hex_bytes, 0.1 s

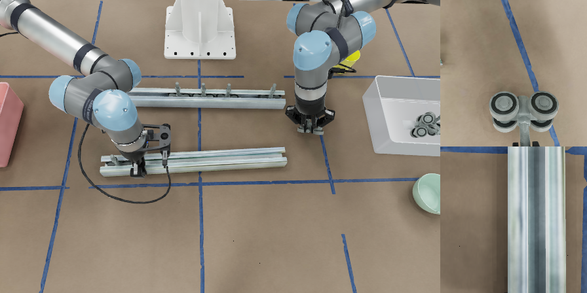R -184 790 306, 0 100 0, 8 0 -100, 54. L 309 734 410, 30 95 -10, 90 -32 -31, 18. Camera 814, 5 91 42, 100 -5 0

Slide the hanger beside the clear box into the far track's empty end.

800800800800800800D6E78D82681284866D6DAFFF
